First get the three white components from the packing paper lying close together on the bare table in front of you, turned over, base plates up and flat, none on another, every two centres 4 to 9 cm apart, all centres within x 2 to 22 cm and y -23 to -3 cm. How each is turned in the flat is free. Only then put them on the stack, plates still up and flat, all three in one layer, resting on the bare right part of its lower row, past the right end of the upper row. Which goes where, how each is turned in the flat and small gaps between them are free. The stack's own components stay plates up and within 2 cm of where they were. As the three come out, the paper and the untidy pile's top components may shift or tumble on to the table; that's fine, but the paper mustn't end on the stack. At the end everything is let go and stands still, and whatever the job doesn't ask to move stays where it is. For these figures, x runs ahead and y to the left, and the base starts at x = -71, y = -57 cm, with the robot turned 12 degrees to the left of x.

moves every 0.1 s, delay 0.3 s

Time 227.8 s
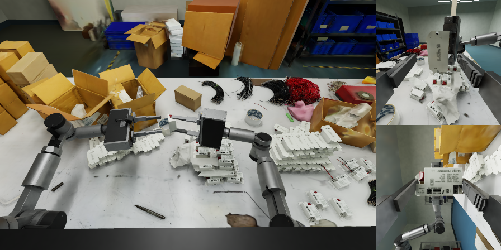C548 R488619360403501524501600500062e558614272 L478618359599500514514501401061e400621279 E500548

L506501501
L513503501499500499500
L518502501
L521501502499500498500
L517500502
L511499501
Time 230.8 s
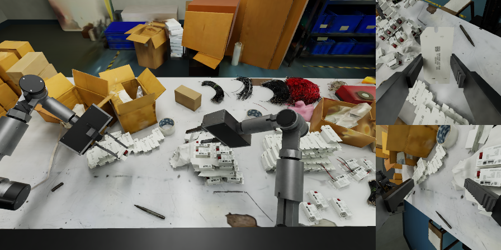C548 R509632351437570533574567500076e560617269 L439639338563573475434534433037e377602292 E500548

R512516492502503473500 L458524479519522525490
R511518494502502474500 L456529478518521524490
R510519497502502475500 L456532478517520523490
R507521502501502480500 L467536482511512514490
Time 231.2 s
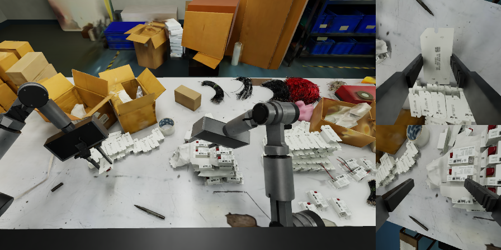C548 R514638348471589536595532498076e558615272 L422648329524596486407519468037e369602286 E500548

R503522507500501485500 L478538487504505506490
R502521509500500492500 L488535493501502502490
R501520508 L496530497
R501515506 L499521499
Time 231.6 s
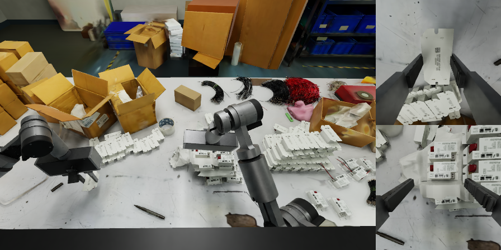C548 R517647348499593538600502496076e555613273 L408663322501600500401501488037e361606276 E500548

R501511503 L499514500
R500505502 L500506500
hold
hold
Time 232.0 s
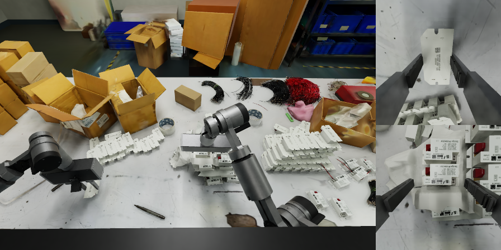C548 R517653352501592538600500496076e555613274 L407673322501600501401501489037e360608271 E500548

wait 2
R502503501 L500500500500500500515
R503507503500501500500 L500500500500500500515
R502512505 L500500499500500501513
R501516506 L500499500
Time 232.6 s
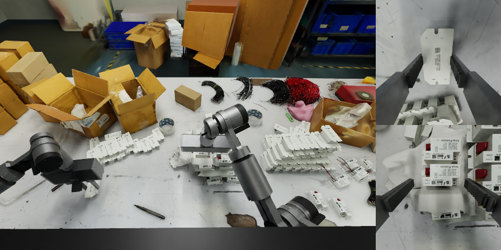C548 R517654352501592538600500496076e555613274 L406673322501600501401501489039e360608271 E500548

R501513505
R500508503
R500503502500500500460
R500501501500500499460
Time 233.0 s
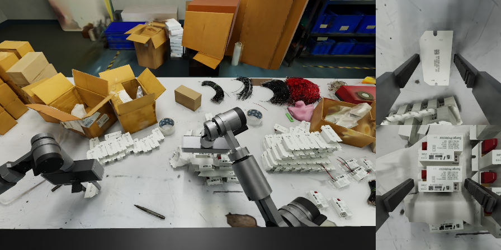C548 R518659354502592538600500495076e556614274 L406673321500600501401500489051e360608270 E500548

R500501500500500500460
R500500500500500500460
R500500500500500500460
R500500500500500500460
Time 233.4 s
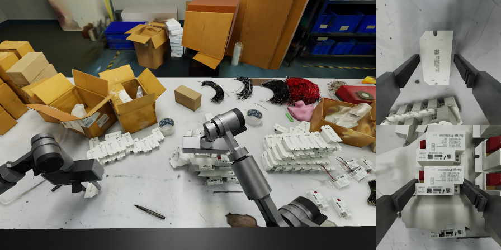C548 R517660355502592538600500495062e557614274 L406673321500600501401500489051e360608271 E500548

R500494500 L500491500
R499488500 L500482500
R497476500 L505467503499499499500
R497466500 L510456506
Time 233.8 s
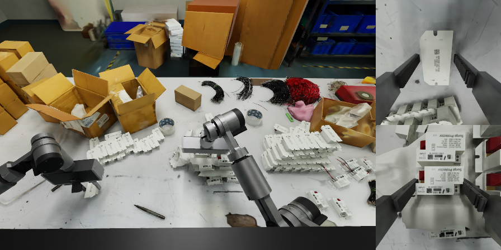C548 R518660354502593538600500495062e556613274 L406672321500600501401500489051e360608272 E500548

R493464502500499513490 L527455515493491489500
R490466502499498525490 L541459521486483480500
R490473503498498528490 L546465523483479476500
R486477503499497529490 L546470523482478476500
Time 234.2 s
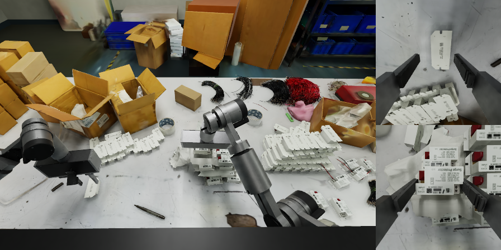C548 R515647355494592538600508497062e556612276 L411657323507600495402506483051e364604279 E500548

R485480503499498529490 L544474521481478475500
R484482503498498529490 L542476521481479475500
R483483504498497529490 L540478520481478475509
R483483504499498529490 L540477520482478475509
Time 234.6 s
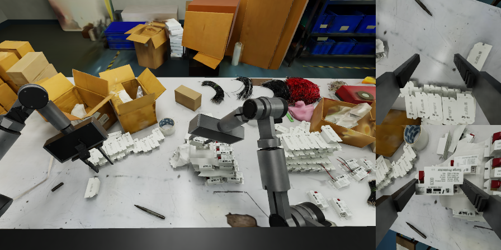C548 R510637355455582535588548499062e559614274 L430644333545587478419529448051e373602289 E500548

R482484504499498528490 L539478520482478475500
R482484504498498529490 L540479520481478475500
R482483504498498529490 L541479521481478475500
R481483505498498528490 L541478522481478475500
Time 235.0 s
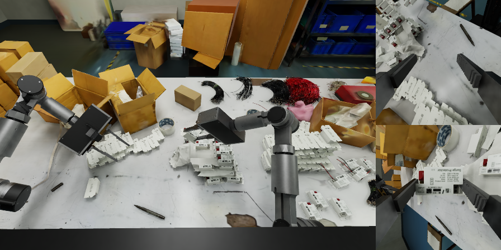C548 R502630357424557531560580502062e561617271 L447634342580557479454534418060e381605291 E500548

R482484505499498524490 L541479521483480477500
R484486504499498521490 L540481521484482479500
R486488503499498517490 L535483518487485483500
R487488504499499514490 L529485515490488487500
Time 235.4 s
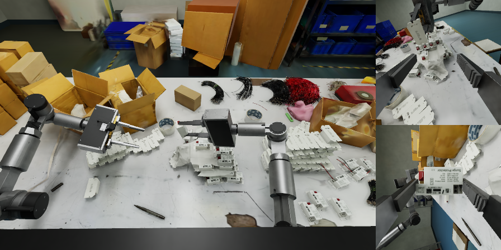C548 R495624359407524527525597501062e560617270 L464625351598520497493518402060e391614285 E500548

R490490503499499510490 L520490510494493492500
R493493502500499507490 L514493507497496495500
R497497502500500503490 L507496504498498497500
hold
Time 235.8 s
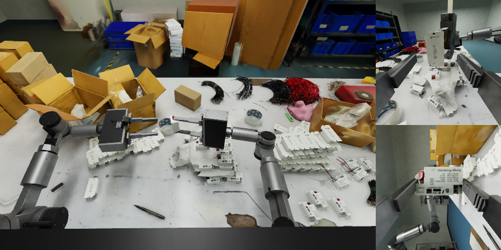C548 R489620360403504524504600500062e559616271 L476619358599501512512502401060e402620279 E500548

hold
hold
hold
L507502500
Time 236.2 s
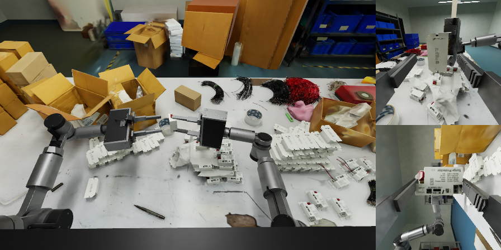C548 R488619360403501524501600500062e559615272 L477618359599499514514500401060e405621279 E500548

L514504501
L520503502500499499500
L523502502
L517501502
L511500501
L506500501500500500460
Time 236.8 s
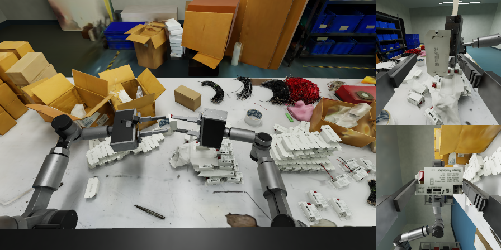C548 R488619360403501524501600500062e559615272 L483619360599498515515499401060e408621278 E500548

L502500501500500500460
L501499500500500500460
L500499501500500500463
L500500500500500500464
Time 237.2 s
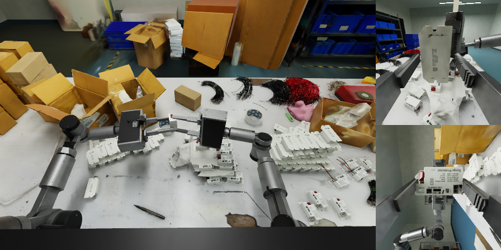C548 R488619360403501524501600500062e559615272 L488619361599498516516499401038e410621279 E500548

L500500500500500500464
R501499499500500500515 L500500500500500500464
R501499499500500500515
R507500499500500500511 L492500499
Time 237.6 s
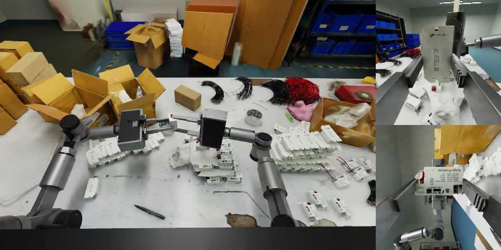C548 R488619361403501524501600500062e559615272 L488619361599498516516499401037e410621279 E500548

R513500497 L483500497
R520501494500500495500 L469504493502502504490
R526504493501501489500 L458508489503504509490
R526509495502502480500 L453517483506509520490
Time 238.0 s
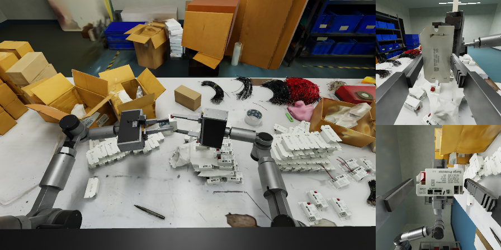C548 R491619360403501524501600501076e560616271 L485619360599498515515499401037e407621279 E500548

R523514496501503473500 L453524479509514529490
R519516497502503470500 L456525480511515533490
R517517498502503470500 L459524481511515533490
R516516499502503470500 L463524482510515533490
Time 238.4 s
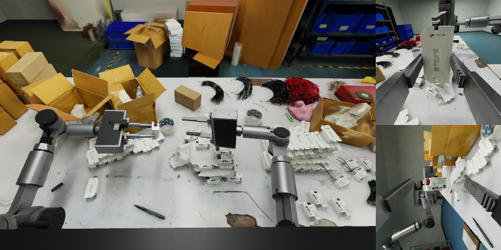C548 R501622358407526527528596501076e562618270 L467626352597524503501510401037e395618281 E500548

R515516499502503470500 L464524482510514533490
R514516499501503470500 L464524482511515533490
R514516500501503470500 L463525482511515533490
R515515501502502470500 L463526482511515532490
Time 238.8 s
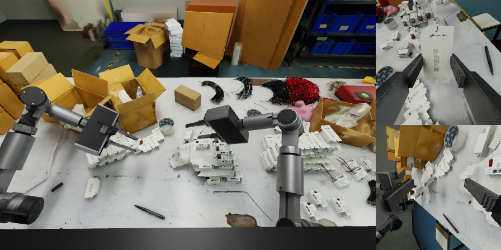C548 R508630357429563532566575501075e563617273 L451637344573567491471519406037e384610287 E500548

R514516500502502471500 L462528482510515532490
R513518501502503471500 L464531482510513531490
R512519502502503471500 L465534482510513529490
R508520505501502475500 L475537486506509518490
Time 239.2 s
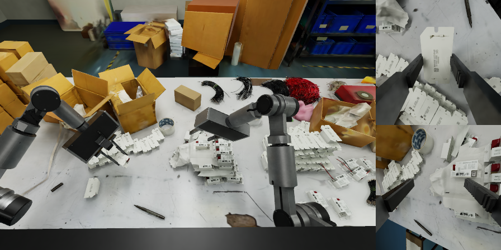C548 R514637357464586536592539498075e561613278 L436649336531595492443512419037e380607289 E500548

R505520508501502479500 L485538492502504509490
R502521509501501489500 L493533496501501504490
R500521509 L498527498
R501516507 L499519499
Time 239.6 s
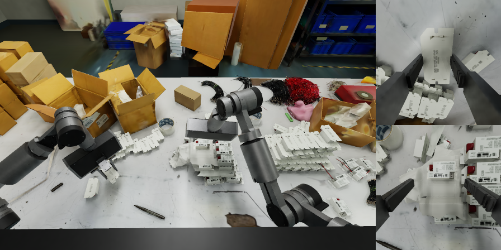C548 R518645359496593537600506495075e557609281 L426662331503600500431502428037e378609286 E500548

R500512504 L500513500
R500505502 L500506500
hold
hold
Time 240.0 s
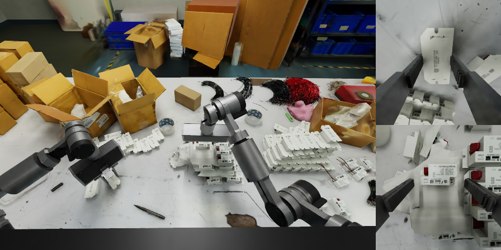C548 R518653362502592538600500495075e556607282 L425673330501600500431501428037e377612282 E500548

hold
R499503502 L500500500500500500515
R498507504 L500499500500500500515
R499512505 L500499500500500500512
R500515506
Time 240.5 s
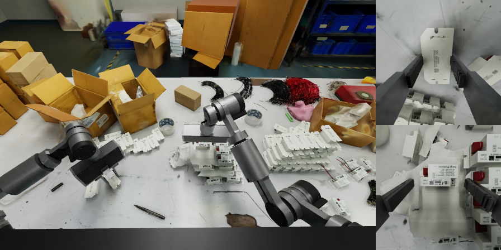C548 R518654363502592538600500495075e557608282 L425673330501600501431501428039e377612282 E500548

R501511505
R500507503
R500504501501501500460
R500501501501500500460
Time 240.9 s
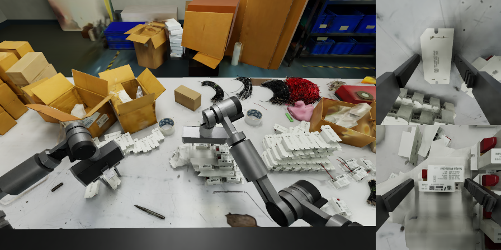C548 R518660365502592538600500495075e557608282 L425673330501600501431501428051e377612282 E500548

R500500500500500500460
R500500500500500500460
R500499500500500500460
R500500500500500500460
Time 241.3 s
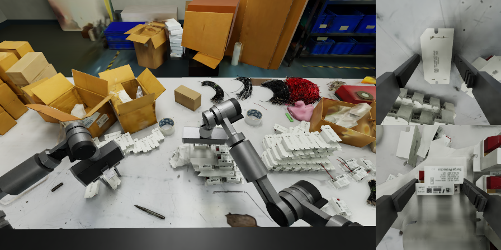C548 R518660366502592539600500495062e557608282 L425673330501600501431501428051e377612282 E500548

R500491500 L500490500
R499482500 L500481500
R496468500500499506490 L506464503498498496500
R494458500499499512490 L512451506497496492500
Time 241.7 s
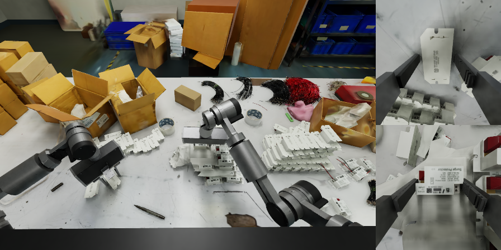C548 R518660365502592538600500494062e557608283 L425672330501600500430501428051e377611283 E500548

R489460500499498523490 L527451515494491479500
R485466499499497532490 L540456520490486468500
R484474497498497535490 L543462522489484465500
R481477496498497535490 L542467521489484464500
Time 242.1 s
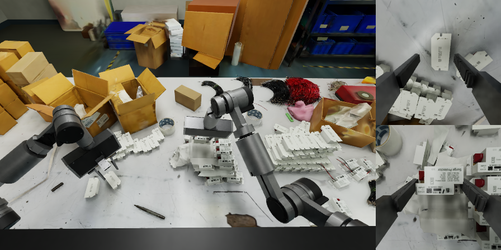C548 R514644365483591538598519497062e559608283 L430655333516599495437507423051e378608287 E500548

R480479496498497535490 L540470520489484464510
R479480496498497535490 L539471520489484465510
R478481497498497535490 L539472520488484465500
R478481496498497535490 L540472521488484464500
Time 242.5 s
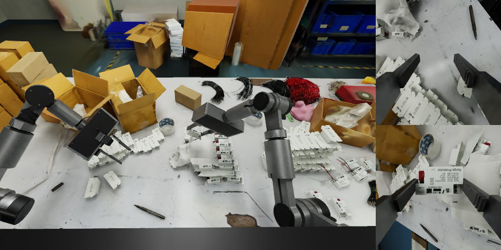C548 R507635364443575534580560500062e563613279 L445641341560579490461518410054e382608288 E500548

R478481496498497533490 L540472521489484466500
R478480496498497531490 L539473520490485468500
R480482497498498526490 L535476518492489474500
R482484497499498521490 L530479516493491480500
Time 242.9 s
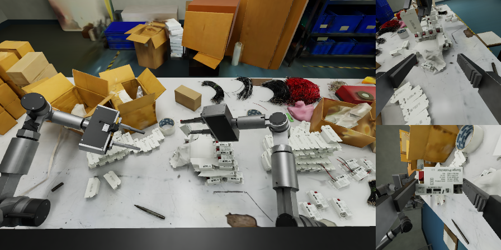C548 R497626362410533528535594502062e563616273 L464628351595532501496513401061e392616283 E500548

R487488498499499514490 L522485512496494487500
R491491499499499509490 L515491507498497492500
R495496499500499504490 L507495504499499496500
R498499500 L501498501
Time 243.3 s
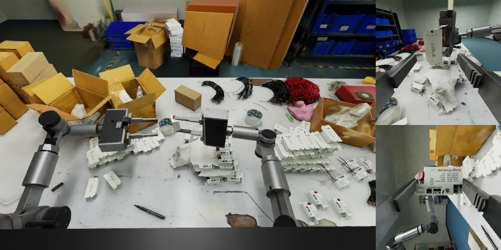C548 R490620361403505524505600500062e561616272 L476619358599502512512502401061e403620279 E500548

hold
hold
hold
hold
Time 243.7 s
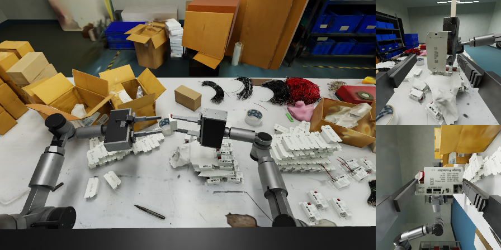C548 R488619361403501524501600500062e560615272 L478618359599499513513500401061e406621279 E500548

L507501501500499500500
L514503502
L520503503499499499500
L523502504
L517500502
L511499501
L506500501500500500460
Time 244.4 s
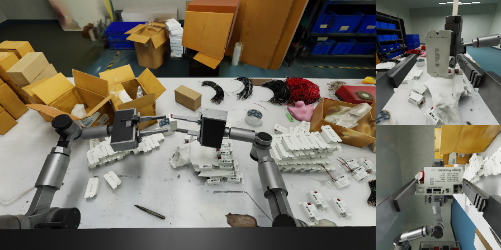C548 R488619361403501524501600501062e560615272 L485619360599498515515499401061e410621279 E500548

L502500501500500500460
L500500501500500500460
L500499500500500500462
L500499500500500500464
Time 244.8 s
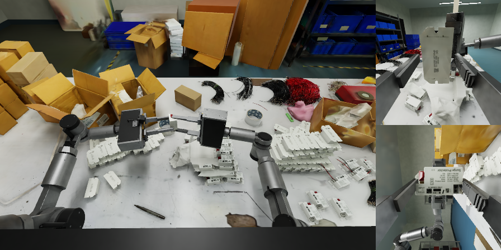C548 R488619361403501524501600501062e560615272 L488619361599498515515499401038e412621279 E500548

L500500500500500500464
L500500500500500500464
R501499499500500500515
R501500499500500500515
